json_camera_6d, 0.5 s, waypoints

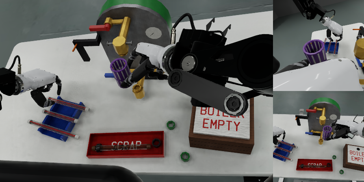R -26 -31 590, -81 34 48, 12 -70 70, 37, tips -42 122 189, -44 177 205, -49 122 152, -69 128 142, -89 134 133. L -262 23 861, 41 59 70, 36 -81 47, 27, tips 37 97 198, 40 159 210, 44 111 154, 66 116 149, 87 119 142. Camera 714, -22 -54 -81
{"right": {"position": [-0.026, -0.031, 0.590], "rotation": [-0.575, -0.623, -0.530, 0.117, -0.704, 0.700], "gripper": 0.037, "thumb": [-0.042, 0.122, 0.189], "index": [-0.044, 0.177, 0.205], "middle": [-0.049, 0.122, 0.152], "ring": [-0.069, 0.128, 0.142], "little": [-0.089, 0.134, 0.133]}, "left": {"position": [-0.262, 0.023, 0.861], "rotation": [-0.839, -0.054, 0.542, 0.355, -0.808, 0.470], "gripper": 0.027, "thumb": [0.037, 0.097, 0.198], "index": [0.040, 0.159, 0.210], "middle": [0.044, 0.111, 0.154], "ring": [0.066, 0.116, 0.149], "little": [0.087, 0.119, 0.142]}}

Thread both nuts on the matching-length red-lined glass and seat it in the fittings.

{"right": {"position": [-0.026, -0.031, 0.590], "rotation": [-0.576, -0.622, -0.531, 0.116, -0.705, 0.700], "gripper": 0.022, "thumb": [-0.042, 0.121, 0.189], "index": [-0.044, 0.177, 0.205], "middle": [-0.049, 0.122, 0.151], "ring": [-0.069, 0.128, 0.142], "little": [-0.089, 0.134, 0.133]}, "left": {"position": [-0.266, 0.021, 0.867], "rotation": [-0.836, -0.062, 0.545, 0.361, -0.811, 0.461], "gripper": 0.034, "thumb": [0.037, 0.097, 0.198], "index": [0.040, 0.159, 0.210], "middle": [0.044, 0.111, 0.154], "ring": [0.066, 0.116, 0.149], "little": [0.087, 0.119, 0.142]}}
